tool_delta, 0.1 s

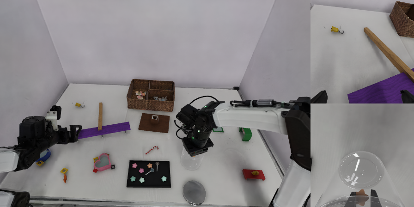R 167 626 399, -2 100 7, 94 0 33, 16. L -358 586 490, 17 47 87, 98 -15 -11, 93. Camera 691, 1 67 75, 100 -2 0

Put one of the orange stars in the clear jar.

R501495511500500499496 L500500500
